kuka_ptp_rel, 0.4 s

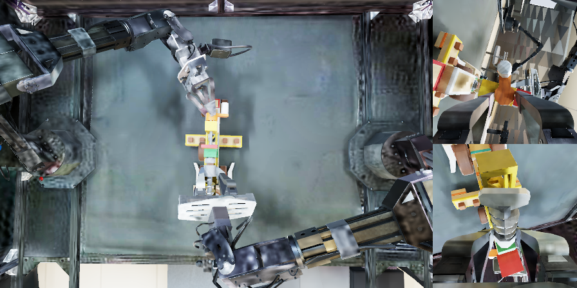R joints 21 26 -18 -41 85 -56, -46 24 177, 62 20 -76, 2 96 27, 25. L joints 41 31 4 -77 93 24, 96 27 165, -87 -47 -14, -2 -25 97, 25. Camera -1 1 700, 4 2 -100, 1 -100 -2

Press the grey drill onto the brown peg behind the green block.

R: PTP_REL {A1 -0.23, A2 0.18, A3 -1.20, A4 0.61, A5 1.28, A6 -0.08}
R: GRIP(0.0)
L: PTP_REL {A1 -0.59, A2 -0.05, A3 -0.04, A4 0.44, A5 0.17, A6 0.10}
L: GRIP(0.0)
